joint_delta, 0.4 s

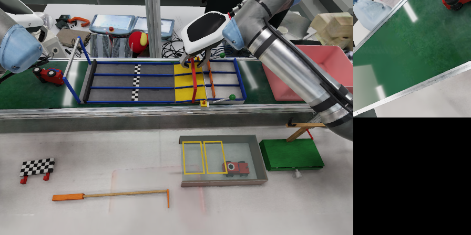R joints 70 -28 65 -176 -154 -104, 734 -157 298, -20 -1 -98, 4 100 -2, 27, tips -20 116 193, -19 159 194, -17 126 121, -38 126 106, -58 118 91. L joints -68 -143 -96 73 95 126, 754 398 378, 6 21 -98, 96 -29 0, 72, tips 5 93 199, 0 178 200, 8 123 121, 30 123 107, 51 116 93. Camera 183 -26 823, 52 -8 -85, -7 -100 5

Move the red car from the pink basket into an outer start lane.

R522498534484497530510t500501500i500500500 L500500500500500500498t500500500i500500500
